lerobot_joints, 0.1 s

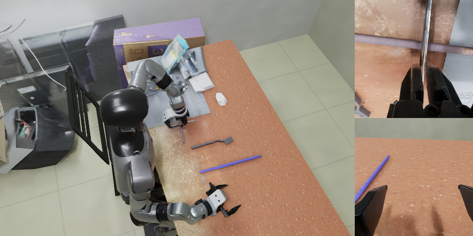R joints 0 -8 -24 -24 6 35 36, 307 -206 109, 93 26 -28, 26 -97 -4, 81. L joints -83 79 -109 -12 47 -26 -32, 234 200 23, 20 -2 -98, -1 100 -2, 6. Camera 13 -546 1262, 13 53 -84, 97 -24 0
{"right_j1.pos": -0.5, "right_j2.pos": -7.7, "right_j3.pos": -23.9, "right_j4.pos": -24.2, "right_j5.pos": 6.1, "right_j6.pos": 35.1, "right_j7.pos": 35.7, "right_grip.pos": 100, "left_j1.pos": -82.6, "left_j2.pos": 79.1, "left_j3.pos": -108.8, "left_j4.pos": -11.8, "left_j5.pos": 47.1, "left_j6.pos": -26.1, "left_j7.pos": -32.2, "left_grip.pos": 7}

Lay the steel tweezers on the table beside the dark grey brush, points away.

{"right_j1.pos": -0.5, "right_j2.pos": -7.7, "right_j3.pos": -23.9, "right_j4.pos": -24.2, "right_j5.pos": 6.1, "right_j6.pos": 35.1, "right_j7.pos": 35.7, "right_grip.pos": 100, "left_j1.pos": -83.4, "left_j2.pos": 79.5, "left_j3.pos": -108.7, "left_j4.pos": -12.3, "left_j5.pos": 46.1, "left_j6.pos": -27.0, "left_j7.pos": -33.0, "left_grip.pos": 0}
